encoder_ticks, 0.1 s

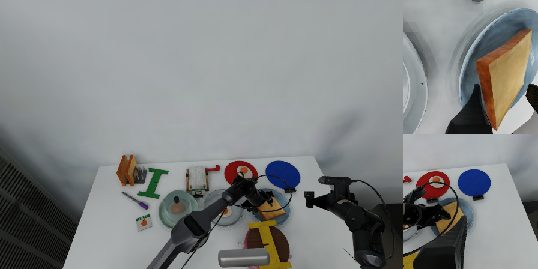R joints -26 52 -48 19 47 -27, 260 -364 264, 71 -9 -70, -12 -99 1, 98. L joints -50 151 -141 -19 60 -51, 336 -213 46, 1 -50 -87, 10 -86 50, 65. Camera -101 59 959, 70 -2 -71, -5 -100 -2
1754,2638,1503,2263,2577,1744,98,1474,3766,439,1831,2732,1466,65

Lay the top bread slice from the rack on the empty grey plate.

1754,2638,1503,2263,2577,1744,99,1465,3698,559,1865,2686,1453,65
